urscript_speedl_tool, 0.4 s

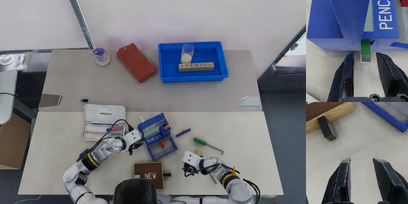R 141 984 141, -59 80 12, 34 11 93, 26. L -62 995 254, 63 71 32, 45 0 -89, 26. Camera 1039, 0 91 42, 100 0 0

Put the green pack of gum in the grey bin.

speedl(in_tool([0.039, -0.075, 0.057, 0.40, 0.52, -0.73]), a=5) # right
rq_move(176) # right
speedl(in_tool([0.000, 0.000, 0.000, 0.00, 0.00, 0.00]), a=5) # left
rq_move(176) # left
